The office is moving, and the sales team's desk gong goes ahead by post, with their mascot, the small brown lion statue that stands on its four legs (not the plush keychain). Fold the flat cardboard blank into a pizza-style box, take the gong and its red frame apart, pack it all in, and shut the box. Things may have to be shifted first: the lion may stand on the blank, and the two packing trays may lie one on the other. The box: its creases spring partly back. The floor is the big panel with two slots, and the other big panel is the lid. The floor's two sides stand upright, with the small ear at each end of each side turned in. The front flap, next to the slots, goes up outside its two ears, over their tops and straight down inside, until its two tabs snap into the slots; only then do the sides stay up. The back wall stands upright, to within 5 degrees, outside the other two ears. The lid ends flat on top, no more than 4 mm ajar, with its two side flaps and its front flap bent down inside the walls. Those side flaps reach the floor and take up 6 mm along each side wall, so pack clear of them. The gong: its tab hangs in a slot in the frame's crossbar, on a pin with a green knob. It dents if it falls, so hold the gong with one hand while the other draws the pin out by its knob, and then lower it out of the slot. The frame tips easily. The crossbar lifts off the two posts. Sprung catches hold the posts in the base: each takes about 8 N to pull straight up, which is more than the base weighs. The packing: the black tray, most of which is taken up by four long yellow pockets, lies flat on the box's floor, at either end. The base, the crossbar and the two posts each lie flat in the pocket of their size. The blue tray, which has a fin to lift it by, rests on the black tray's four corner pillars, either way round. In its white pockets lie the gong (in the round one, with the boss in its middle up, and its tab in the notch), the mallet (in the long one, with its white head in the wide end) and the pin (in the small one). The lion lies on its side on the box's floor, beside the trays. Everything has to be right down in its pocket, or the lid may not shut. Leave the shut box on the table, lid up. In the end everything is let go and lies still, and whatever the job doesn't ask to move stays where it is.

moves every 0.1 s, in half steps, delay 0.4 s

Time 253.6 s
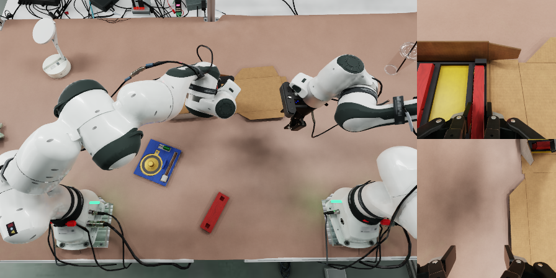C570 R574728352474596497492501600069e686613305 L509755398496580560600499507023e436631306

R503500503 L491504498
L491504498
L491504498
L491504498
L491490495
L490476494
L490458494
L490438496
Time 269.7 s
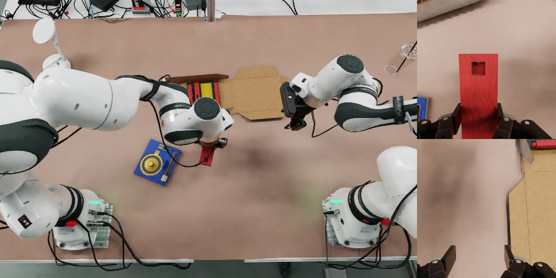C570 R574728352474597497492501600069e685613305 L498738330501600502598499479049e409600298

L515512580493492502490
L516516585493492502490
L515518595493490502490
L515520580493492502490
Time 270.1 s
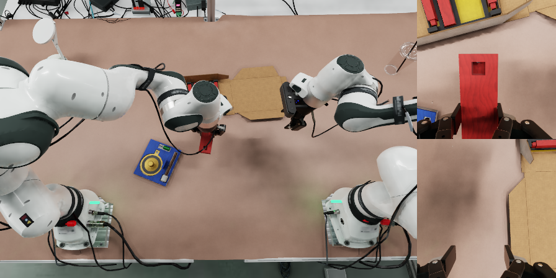C570 R574728352474597497492501600069e685613305 L497735341501600503599500484049e408600301

L515520583493492502490
L516522585493492502490
L515520595493490502490
L515520580493494502490
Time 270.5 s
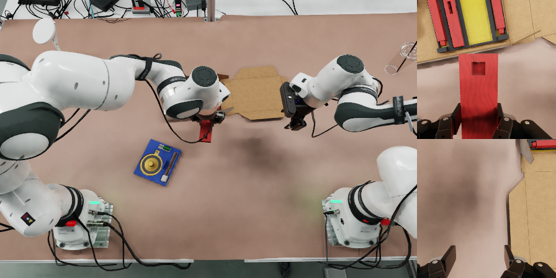C570 R574728352474597497492501600069e685613305 L496734353501600503599500490049e408602304

L516522585493492502490
L514526587493492502490
L514528597493490502490
L515528580493494502490
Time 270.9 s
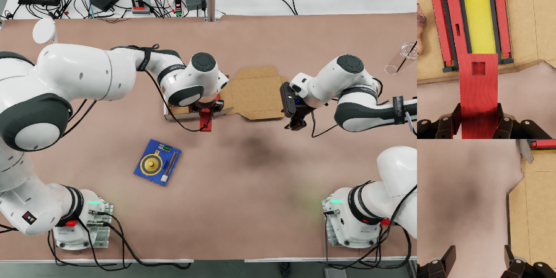C570 R574728352474597497492501600069e685613305 L496734365501600503600499495049e409605309

L515536580493494502490
L515540571493494502490
L514542568494494500490
L514542563494496500490
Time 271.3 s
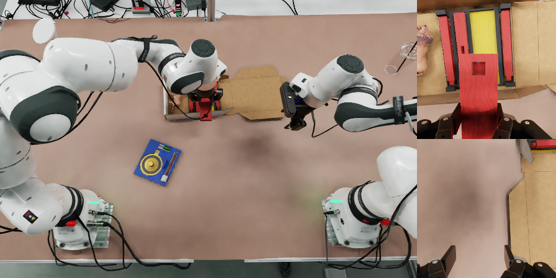C570 R574728352474597497492501600069e685613305 L495734376501600503600499501049e410609314

L512540553493496502490e535554530
L511536545493498502490e533550523
L511534539495500503490
L512530532
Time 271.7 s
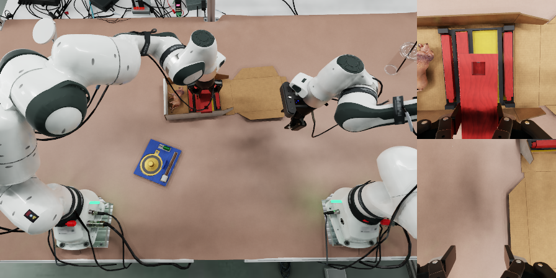C570 R574728352474597497492501600069e685613305 L495736386501600502600499505049e412613318

L514530526497500503490
L513530525
L513530525
L511530523
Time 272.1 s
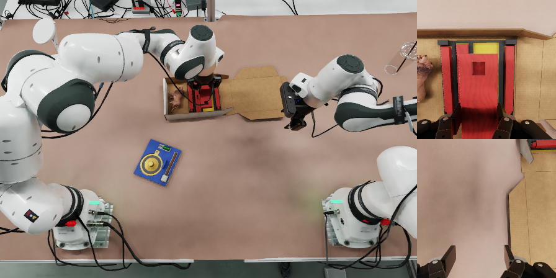C570 R574728352474597497492501600069e685613305 L495738392501600502600499508049e413617321

L511528518495500503490
L511528512495500503490
L511526509495502503490
L509526508495502503490
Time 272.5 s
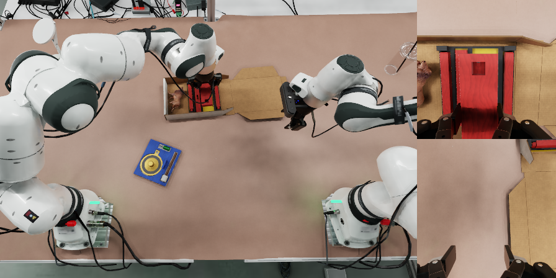C570 R574728352474597497492501600069e685613305 L495738395501600502600498509049e414618322

L509526508495502503490
L511522509
L512514511
L511504509
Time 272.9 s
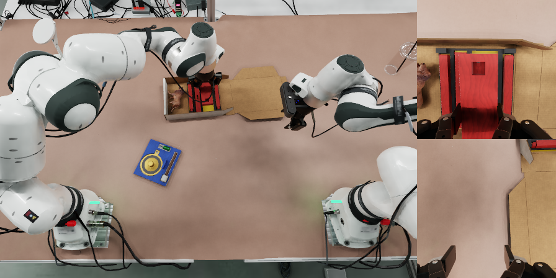C570 R574728352474597497492501600069e685613305 L496739395501600501600499509049e415620323

L505496507
L500490503
L494490500
L494492498
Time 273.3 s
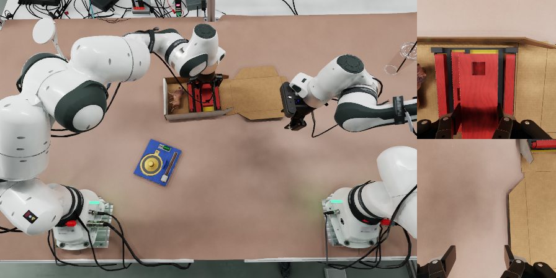C570 R574728352474597497492501600069e685613305 L496743396500600499600500509049e417623324

L494496495
L492496493
L494496495
L494496495
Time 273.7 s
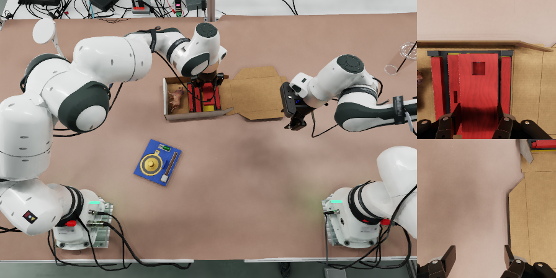C570 R574728352474597497492501600069e685613305 L498743397500600500600500508049e418624324

L494496495
L494498495
L494498495
L495500496
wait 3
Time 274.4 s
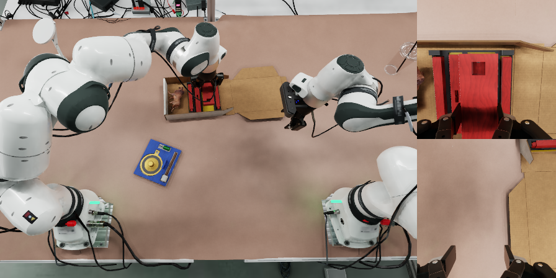C570 R574728352474597497492501600069e685613305 L497742397500600499600500508049e417624324

L503502503
L505502504
L506500502
L506514502
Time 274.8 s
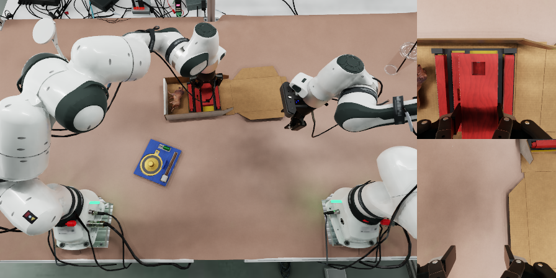C570 R574728352474597497492501600069e685613305 L496742396499600499600501508049e417623323

L504526501
L504540501
L506552502
L506558505
L508560507
L508546509
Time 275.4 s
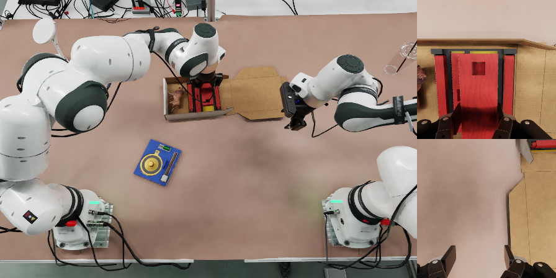C570 R574728352474597497492501600069e685613305 L496743396500600499600500508049e417623324

L506536511
L508528512
L507524514
L507524514
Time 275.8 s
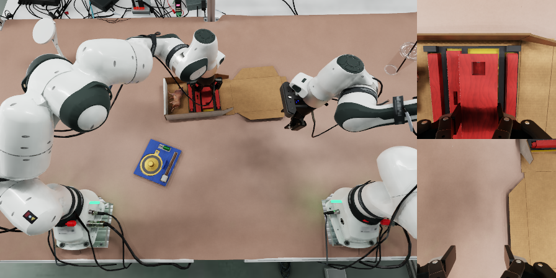C570 R574728352474597497492501600069e685613305 L496749395500600499600500508049e418625325

L507522514
L508520512
L508516512
L509514514
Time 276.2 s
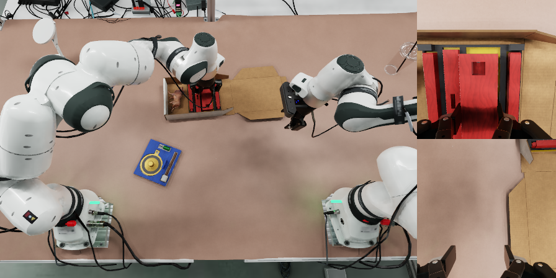C570 R574728352474597497492501600069e685613305 L496752395500600499600500508049e418627325

L508512512
L508508512
L503506508
L502502504
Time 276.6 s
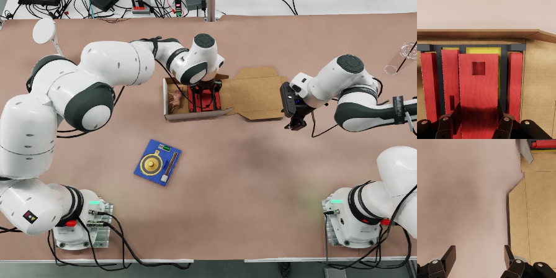C570 R574728352474597497492501600069e685613305 L496753395500600498600500508049e419628326

L499502502
L497504500
L496506499
L496508499
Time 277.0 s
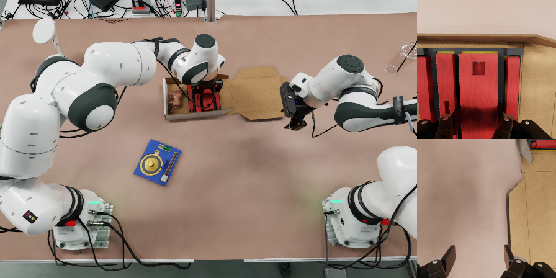C570 R574728352474597497492501600069e685613305 L497755397501600499600499509049e419630327

L496510499
L496512499
L497512500
L497512500
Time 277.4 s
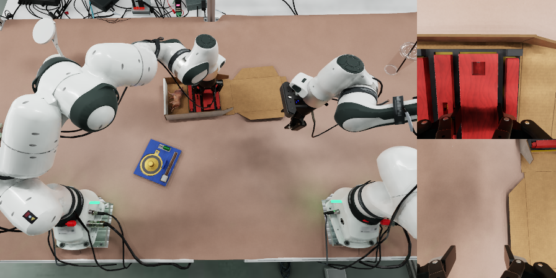C570 R574728352474597497492501600069e685613305 L497755397501600499600499509049e420630327

L499508502
L499504502
L499504502
L497504500
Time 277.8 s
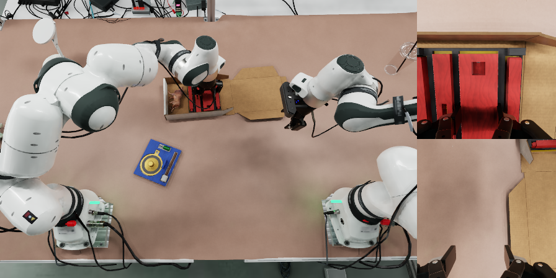C570 R574728352474597497492501600069e685613305 L497757396500600498600500509049e420631327

L497504500
L497504500
L497504500
L497504500
L497504500
L497504500
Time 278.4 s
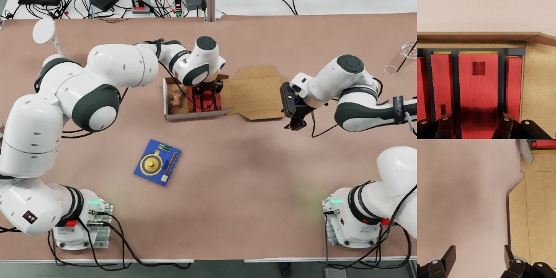C570 R574728352474597497492501600069e685613305 L497757397500600499600500508049e420631327

L497504500
L497504500
L497504497
L497504497
L497504497500500500514
L497504497500500500508
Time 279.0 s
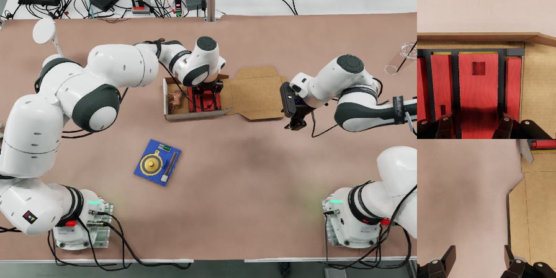C570 R574728352474597497492501600069e685613305 L497757397500600499600500508049e420631327

L497504497500500500508
L497504497
L495508493
L497506492
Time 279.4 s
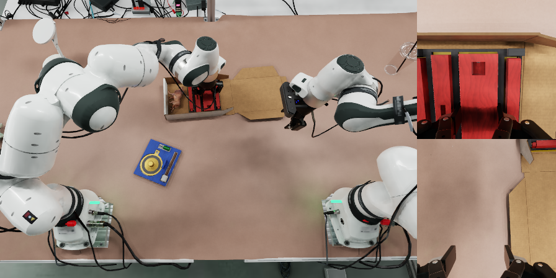C570 R574728352474597497492501600069e685613305 L497757397500600500600500508051e420631327

L497504492
L497504492
L497504492
L497504492
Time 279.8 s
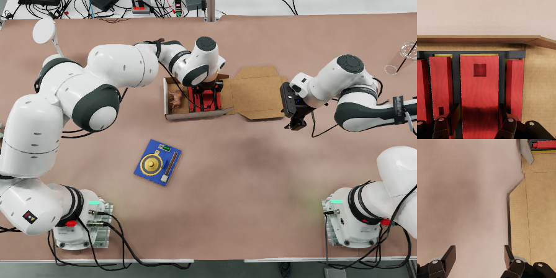C570 R574728352474597497492501600069e685613305 L497757398501600501600499509056e420631327

L497504492
L497504492
L497502495
L495502496
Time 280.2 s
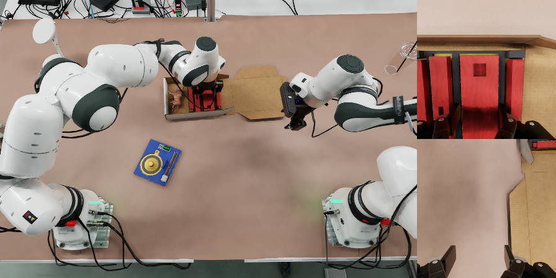C570 R574728352474597497492501600069e685613305 L497757398501600501600499508056e420631327

L494488495
L494474492
L494454492
L494436495
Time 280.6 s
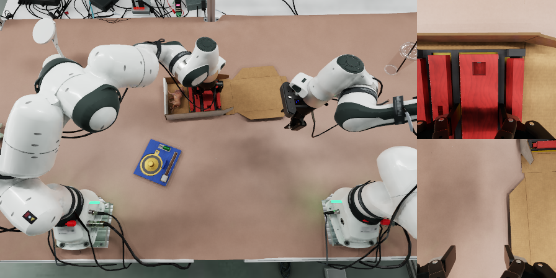C570 R574728352474597497492501600069e685613305 L497758397500600501600499508056e420631327

L495420493
L498408493
L488406471500504497500
L477412448500508497500
L473424439498510496500
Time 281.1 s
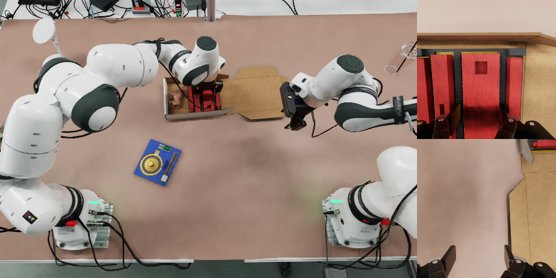C570 R574728352474597497492501600069e685613305 L497756397499600500600501508056e420630326

L464432429498512496500
L460438425501514496500
L456442419502516494500
L466448438502514494500
